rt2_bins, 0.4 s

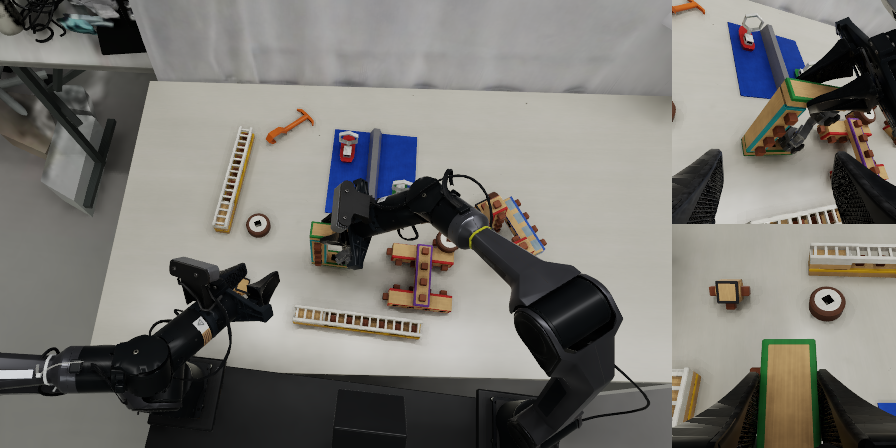R 286 69 161, -1 71 -70, 100 3 1, 31. L 171 176 217, 76 -44 -48, -24 -87 42, 62. Camera -38 35 950, 39 3 -92, 11 -99 2

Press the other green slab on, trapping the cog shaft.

0 128 128 125 128 128 128 255 128 128 128 128 128 128 94
